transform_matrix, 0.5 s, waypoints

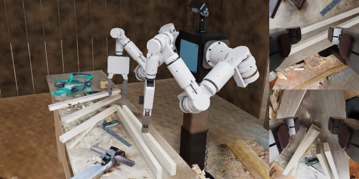R 444 -367 86, 11 13 -99, -92 39 -5, 89. L 508 334 180, -2 -24 -97, -40 -89 23, 84. Camera 1034 1613 878, -32 -88 -34, -94 34 0
right matrix: -0.375 -0.921 0.105 0.444 -0.912 0.387 0.134 -0.367 -0.164 -0.045 -0.985 0.086; gripper: 0.089
left matrix: 0.918 -0.396 -0.018 0.508 -0.388 -0.889 -0.245 0.334 0.081 0.232 -0.969 0.180; gripper: 0.084

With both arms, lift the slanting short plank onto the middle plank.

right matrix: -0.611 -0.748 0.260 0.541 -0.708 0.663 0.243 -0.278 -0.354 -0.035 -0.935 0.081; gripper: 0.080
left matrix: 0.991 -0.078 0.113 0.583 -0.017 -0.886 -0.464 0.210 0.136 0.458 -0.879 0.142; gripper: 0.077
